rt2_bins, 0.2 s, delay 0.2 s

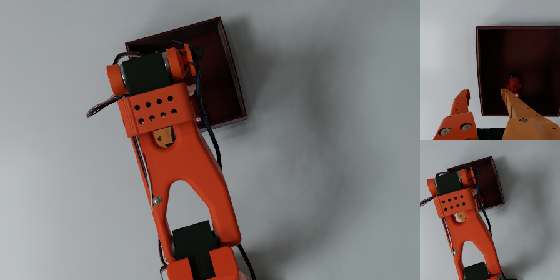R 234 84 77, 2 1 -100, 31 -95 -1, 35. Camera 172 42 577, 4 -4 -100, 4 -100 4

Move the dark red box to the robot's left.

0 128 133 128 129 126 128 176
